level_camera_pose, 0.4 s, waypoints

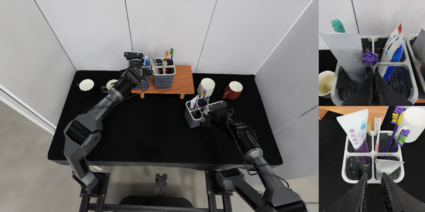R 243 712 365, -23 71 67, 94 0 33, 18. L -90 630 565, 0 66 76, 100 1 -1, 3. Camera 883, 2 87 50, 100 -2 0
R561678341477571567594500533018 L478658391500566576600501499003

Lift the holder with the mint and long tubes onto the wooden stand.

R561678341477571567594500533019 L478658392501565576600500499000
